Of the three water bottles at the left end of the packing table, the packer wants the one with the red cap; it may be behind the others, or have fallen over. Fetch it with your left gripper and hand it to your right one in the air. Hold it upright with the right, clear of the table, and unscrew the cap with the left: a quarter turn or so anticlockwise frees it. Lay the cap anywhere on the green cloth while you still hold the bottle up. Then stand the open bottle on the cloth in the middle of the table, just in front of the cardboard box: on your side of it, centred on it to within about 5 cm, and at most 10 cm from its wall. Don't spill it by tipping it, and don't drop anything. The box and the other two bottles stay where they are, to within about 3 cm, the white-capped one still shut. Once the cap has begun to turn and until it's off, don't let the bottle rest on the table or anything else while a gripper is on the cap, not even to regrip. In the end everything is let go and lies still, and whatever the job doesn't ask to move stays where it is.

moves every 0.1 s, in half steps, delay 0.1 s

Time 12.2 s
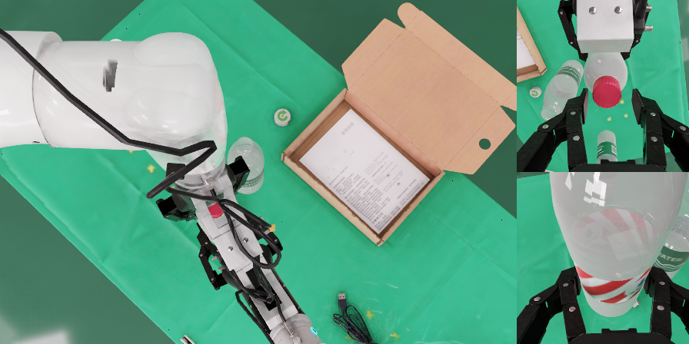C575 R480761301455554571585501553059e523687174 L480725299501600499413500451047e433615299

L500504500500500500460
L500502497500500500467e500476497
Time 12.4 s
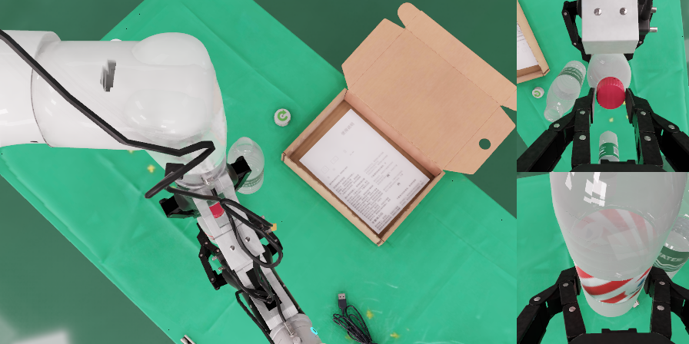C575 R480761301455554571585501553059e523687174 L480725299502600499413501451032e433615299

L499502498500500500471e499470496
R499494506 L501496502500480500471
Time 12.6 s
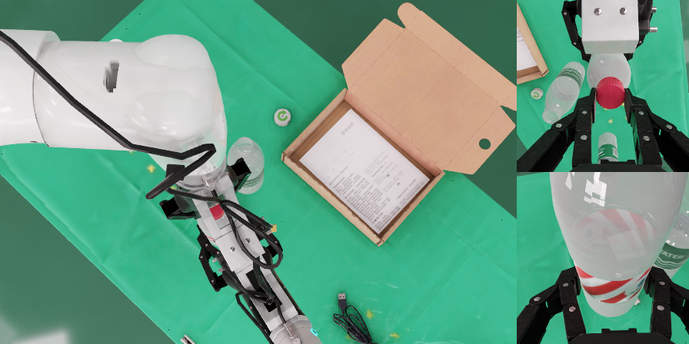C575 R480762300455554571585501553059e523687174 L480726298501600498413500450030e433613299

R502496506 L501498502500458500471
L500500500500430500490
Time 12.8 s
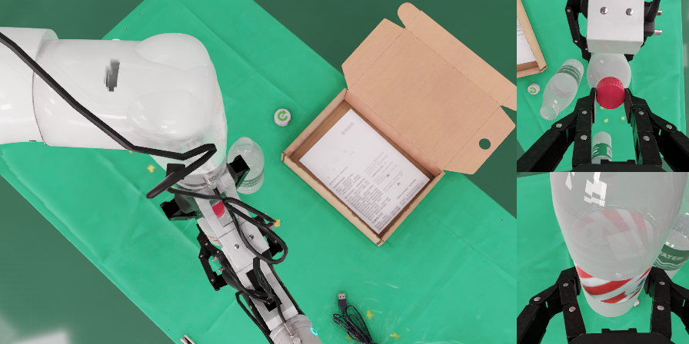C575 R480762301455554571585501553059e523687174 L480725298502600499419500441030e433612299

L500502500500408500490
L502500499499404498490
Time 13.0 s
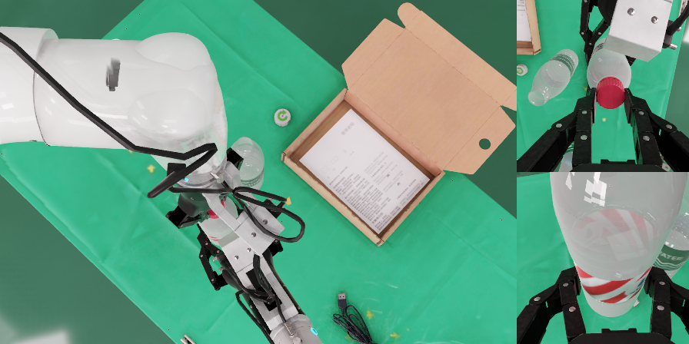C575 R480762301455554571585501553059e523687174 L479725298502600499441500419030e433612299

L503500500499404498490e499474496
L501500502500402500490e499474496
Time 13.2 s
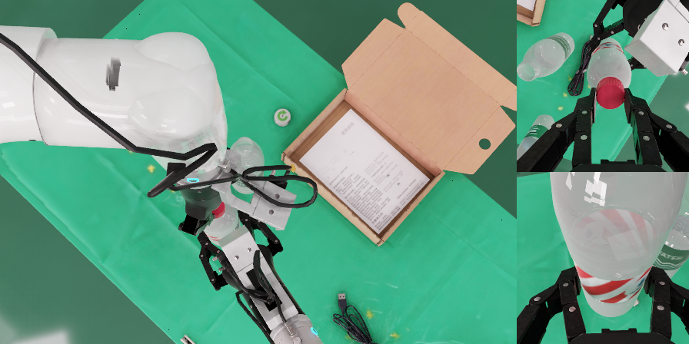C575 R480762301455554571585501553059e523687174 L479725297502600500474500403030e433610298

R498496501 L501498502500404500490
L503500500500404500490
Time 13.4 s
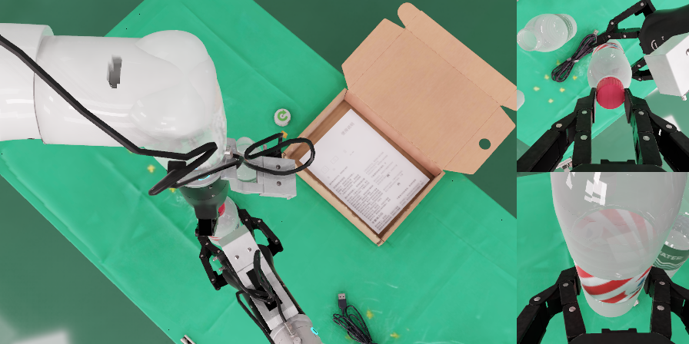C575 R480762301455554571585501553059e523687174 L479725295502600500512500401030e433608298

L501500502500402500490
R497496502 L501500502502408499490
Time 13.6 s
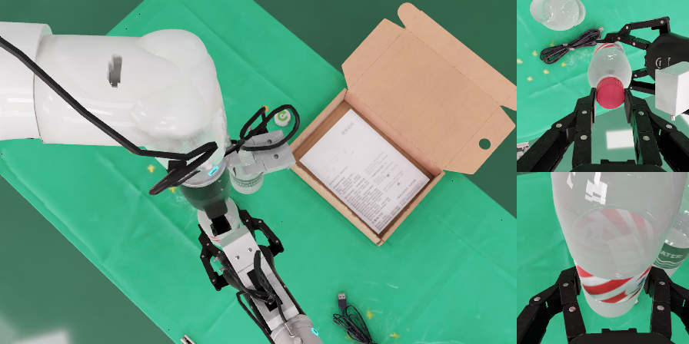C575 R481762301455555571585501553059e523687174 L480725294502600501548500412030e433607298

R497492505 L500498503502412499490
R497492505 L500484503499446498490
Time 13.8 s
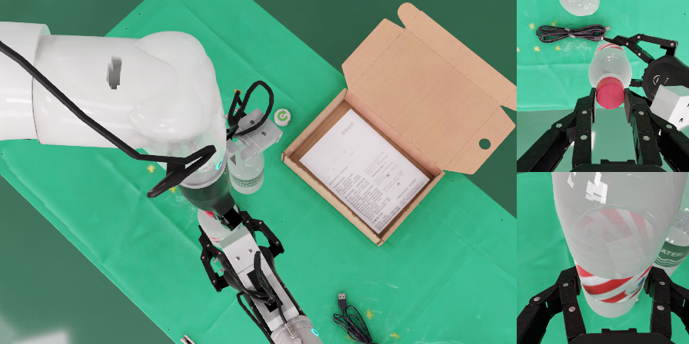C575 R481763300455555571585501553059e523687174 L480725293501600502575500434030e433606297

R498494504 L500468503500476500490
L501468502500488500490
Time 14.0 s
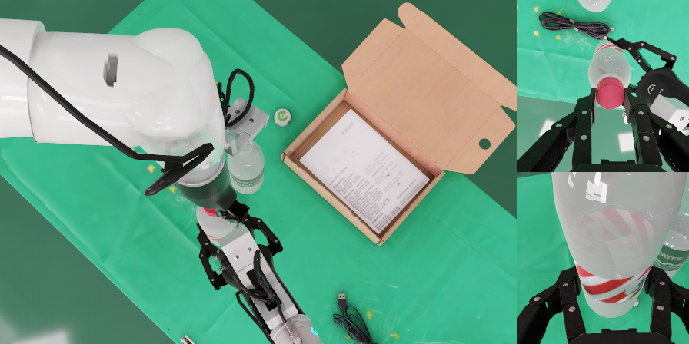C575 R480761302455554571585501553059e523687174 L480723294501600502584500446030e433604297

R505512493 L503472498
R504514492 L503484498
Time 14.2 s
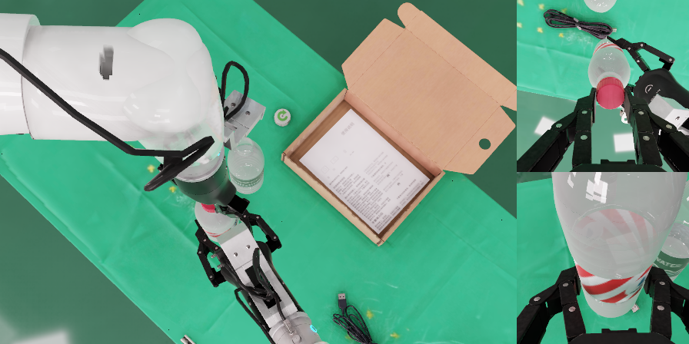C575 R480760302455553572585501553059e523687175 L480720294500600502586501449030e433602297

R502510493 L504492499
R502508493 L504498499
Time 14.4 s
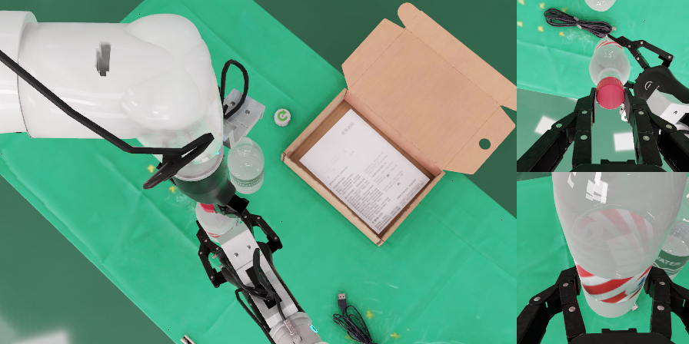C575 R480760302455553571585501553059e523687174 L480719294500600502586501449030e432602296

R501506494 L504498499
R499504496 L504498499
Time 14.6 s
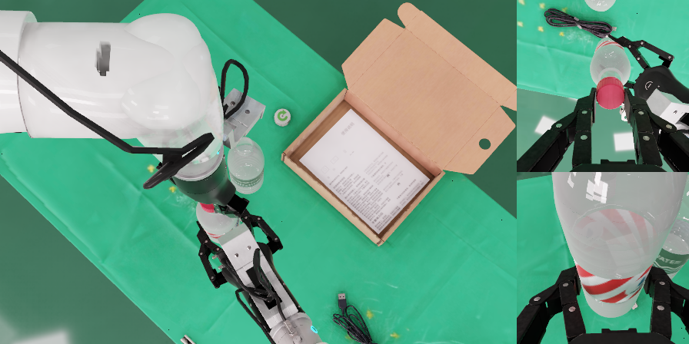C575 R480761302455554571585501553059e523687174 L480719294500600502586501449030e433602296

L504498499
hold
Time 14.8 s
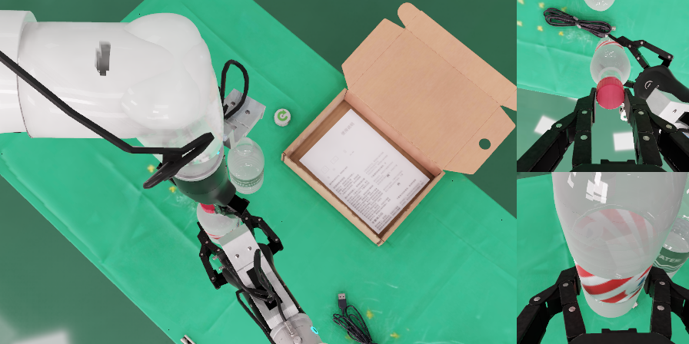C575 R480761301455554571585501553059e523687174 L480718294501600502586500449030e433601296

hold
hold
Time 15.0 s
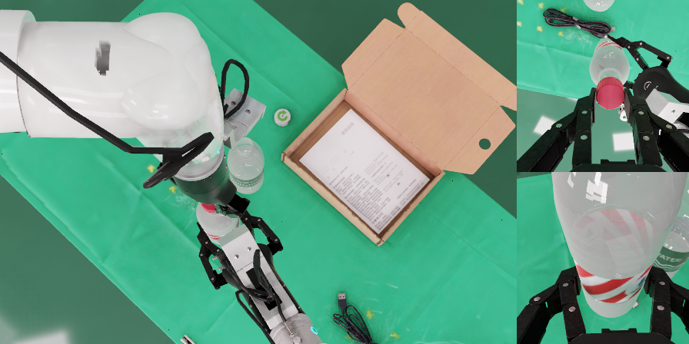C575 R480761301455554571585501553059e523687174 L481718294501600502586500449030e432601296

hold
L489500509
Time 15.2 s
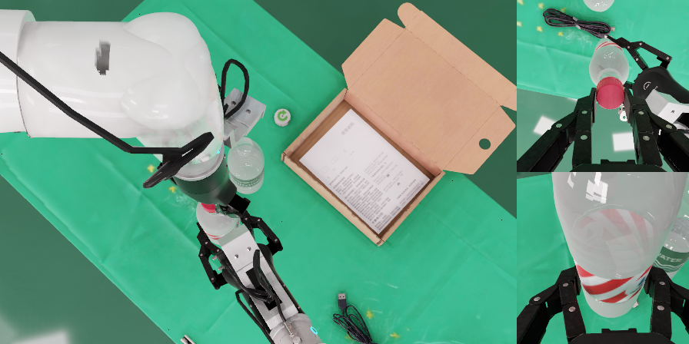C575 R480761301455554571585501553059e523687174 L481718294501600502586500449030e432601296

L481500518
R508502501500502500490 L462514533
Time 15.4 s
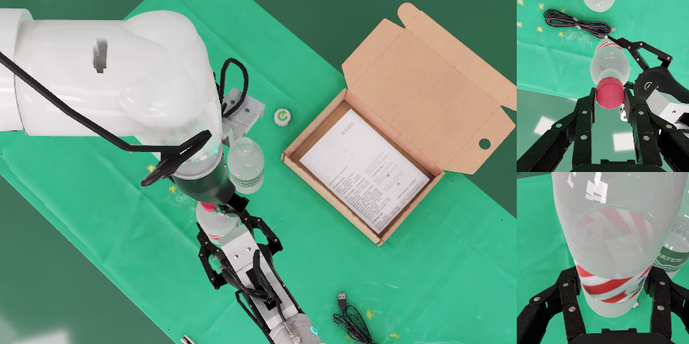C575 R480761301455554571585501553059e523687174 L480718295501600502586500449030e431601297

R517504502500506500490 L449530542
R538510506500514500490 L443562545
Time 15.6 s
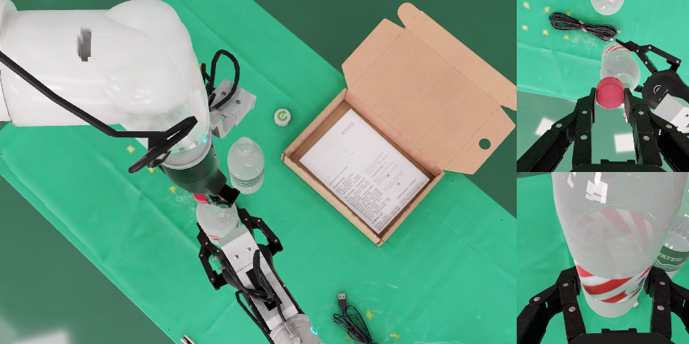C575 R481761301456554571585501552059e522687174 L476720298501600502586500448030e428602298

R554512511501520502490e506500482 L447586539
R569516510501526502490e507500479 L451610528
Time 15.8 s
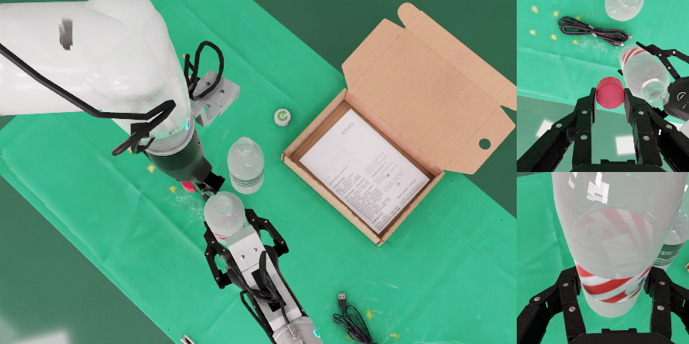C575 R485762302459554574588501548059e522687172 L472726303502600503586500448030e424606300

R577522508499528498490 L459624519
R579522509499528498490 L464632506
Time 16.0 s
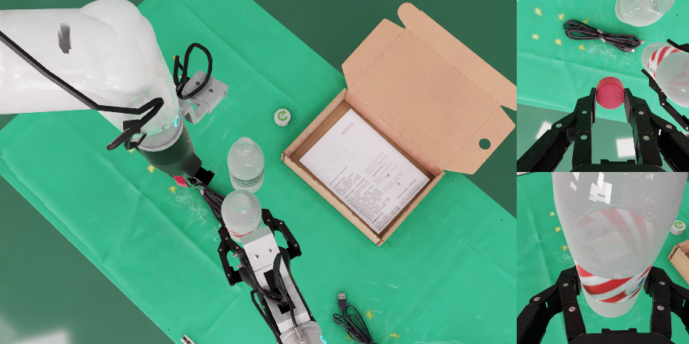C575 R492764303467554578592502539059e523687170 L468737307502600503586500449030e421612302

R573520509500528500490 L465632497
R576520509500530500490 L466632483
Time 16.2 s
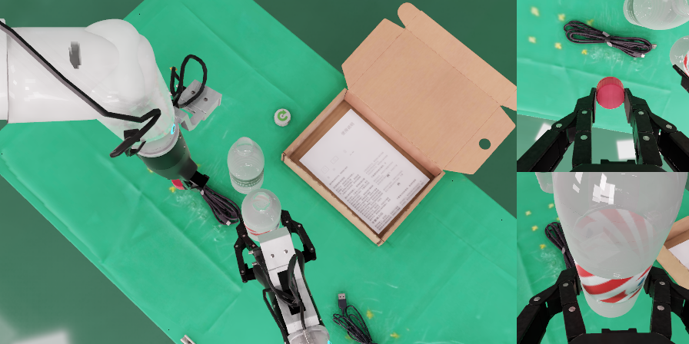C575 R500766304475554580596501529059e522688169 L466750308502600503586500449030e420620303

R577518511500528500490 L467634475
R566516509502524499490 L470630468e499596488
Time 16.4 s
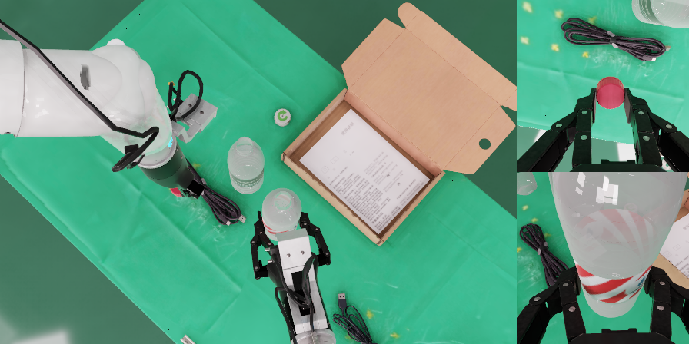C575 R508768305483554583598502519059e521689168 L463762308502600503586500449030e420628303

R559514510500522500490 L473626465e502596483
R539510507500516500490e503498508 L477610467
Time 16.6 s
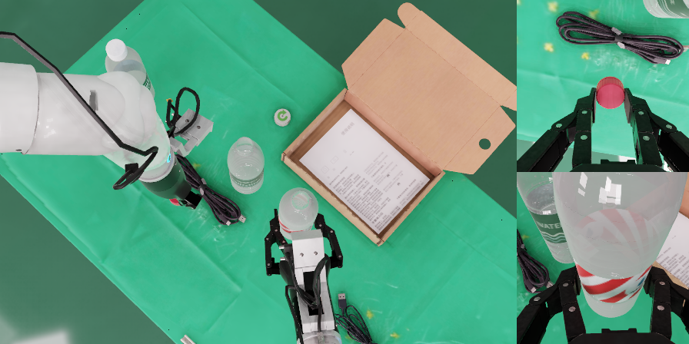C575 R515770305491554584599502510059e520689168 L461775306502600503586500449030e420637302

R525504506500510497490 L481594472
R517500505 L488566481
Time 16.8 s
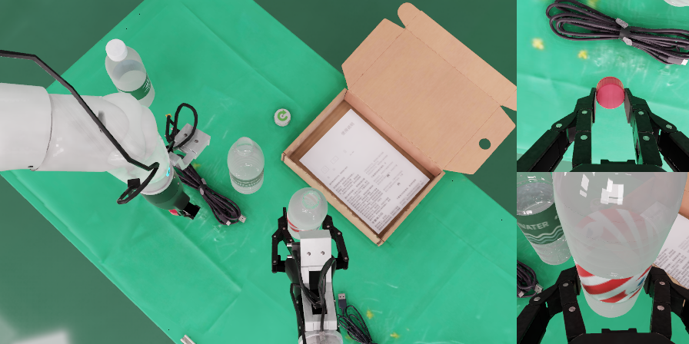C575 R518771306494554584600502505059e520689168 L459785304502600503586500449030e421644300

R511498504 L490546485
R505496503 L497526490
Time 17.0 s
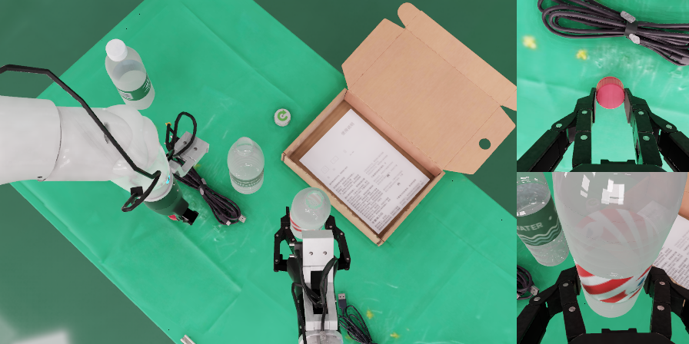C575 R519772306496554584600502503059e520689169 L458791303501600502586500449030e422649299

R505496503 L500516490
R505496503 L499508493498500501523
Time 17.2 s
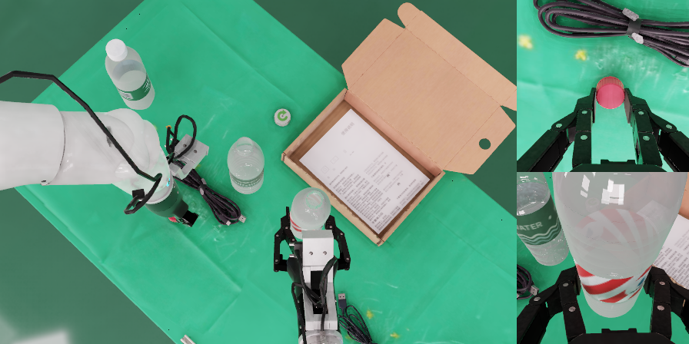C575 R519772306496554584600502503059e520689169 L458793303501600502586500449030e422650298

R505496503e514492504 L501506494498500501523
R502496503e514492504 L499504496500500500519
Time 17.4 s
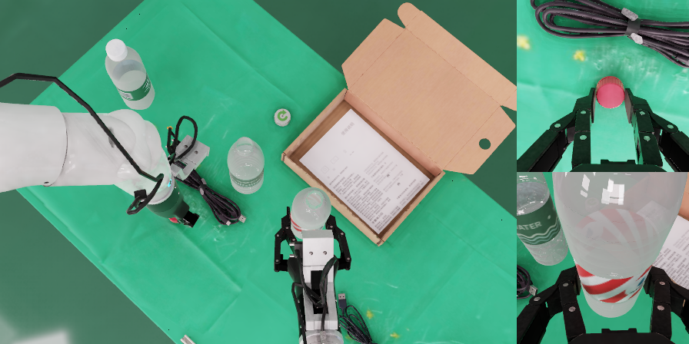C575 R519772306496554584600502503059e520689169 L458793303501600502586500449039e423651298

R504496502 L498502494500500500506
L496502495
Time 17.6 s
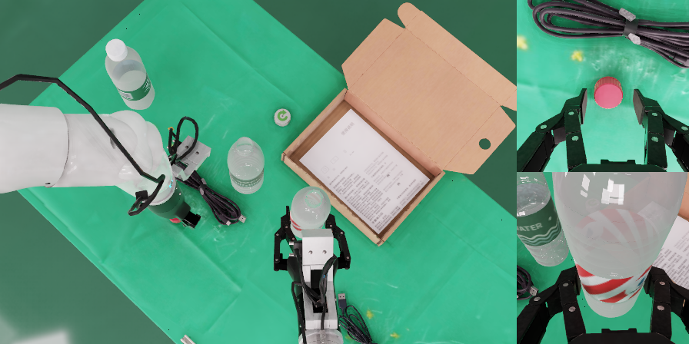C575 R520771306496554584600501504059e521688169 L459793302501600502586500449051e423651298

R496502498 L494502499
R493502498 L497500500
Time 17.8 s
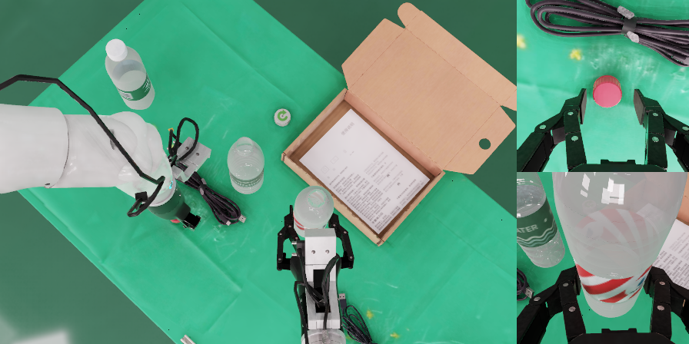C575 R520771306497554584600501503059e521689169 L459794302501600502586500449051e423651298

Re508496504
Re511494504
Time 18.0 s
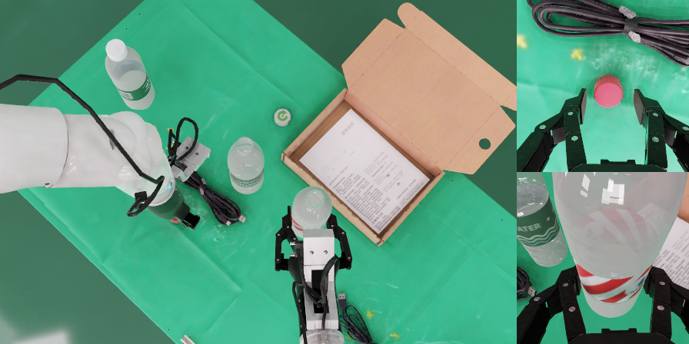C575 R519771306496554584600502503059e521689169 L458794302501600502586500449051e423651298

R504498502
R507496502
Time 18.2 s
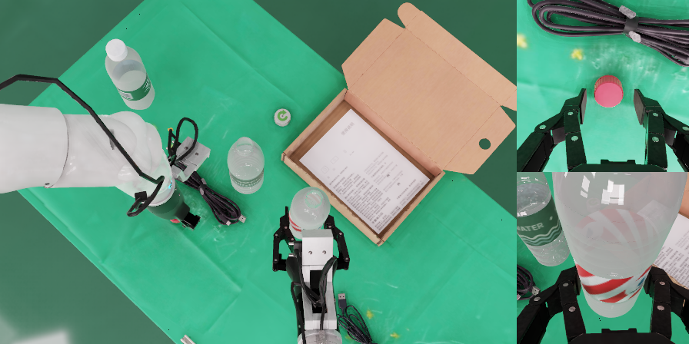C575 R519771306496554584600503503059e521688169 L458794302501600502586500449051e423651298

hold
hold
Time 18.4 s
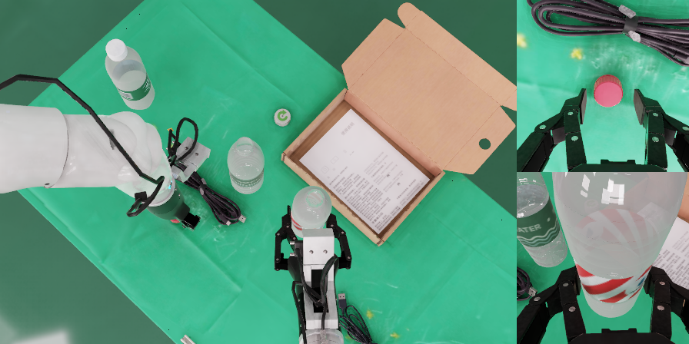C575 R520771306496554584600502503059e521688169 L458794302501600502586500449051e423651298

hold
hold
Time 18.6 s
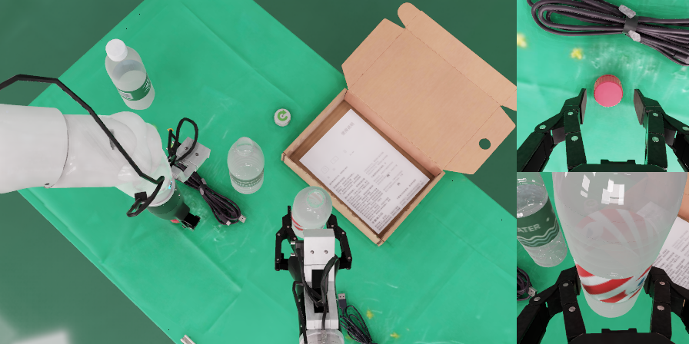C575 R520771306496554584600502503059e521688169 L458794302501600502586500449051e423651298

hold
R500508500 L500490500
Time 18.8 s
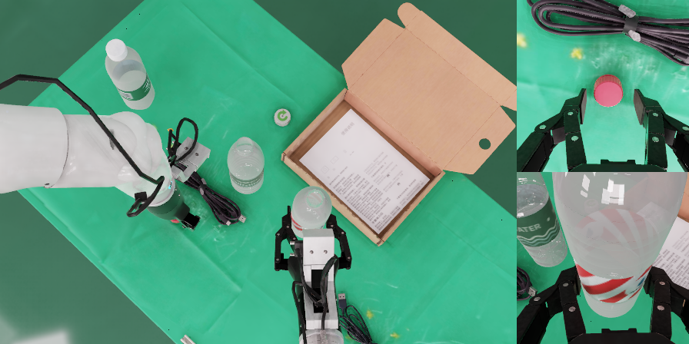C575 R520771306496554584600501503059e521688169 L458794302501600502586500449051e423651298

R500516500 L500480500
R503530500e534472547 L503452508
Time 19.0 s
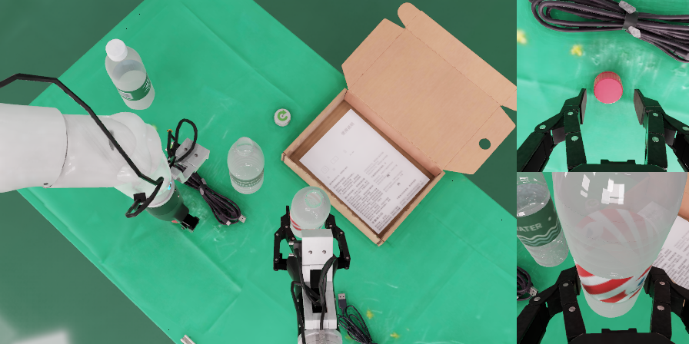C575 R519772306496554584600502503059e523687171 L458793301500600502586500449051e422650298

R508538504e521474559 L506432511
R515536509 L510416520
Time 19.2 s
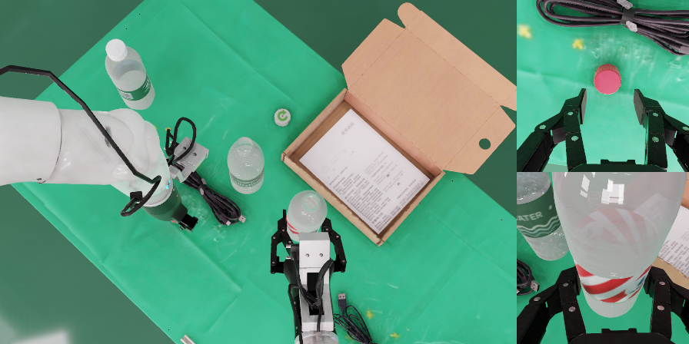C575 R519777305496555584600504502059e525685175 L458788301500600501586500449051e421646300

R503526513503496495490 L512410521
R490518510 L512430519
